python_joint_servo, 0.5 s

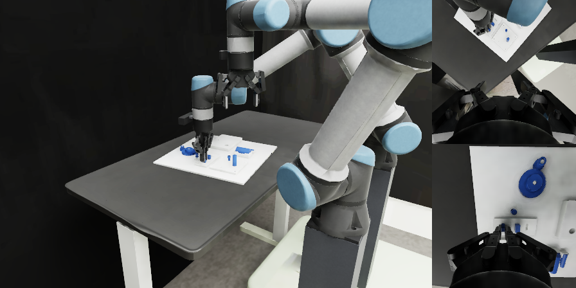R joints -153 -55 89 -125 -90 19, 534 175 39, 0 0 -100, 14 -99 0, 9. L joints -203 -116 117 -89 -90 19, 326 254 288, -4 1 -100, -67 -74 2, 85. Camera -154 1055 527, 54 -76 -37, -81 -58 0
right.servo_j([-2.667, -0.953, 1.557, -2.175, -1.570, 0.331])
right.gripper.move(0.009)
left.servo_j([-3.547, -2.018, 2.042, -1.554, -1.579, 0.328])
left.gripper.move(0.085)

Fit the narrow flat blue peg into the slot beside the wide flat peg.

right.servo_j([-2.667, -0.946, 1.556, -2.177, -1.570, 0.331])
right.gripper.move(0.002)
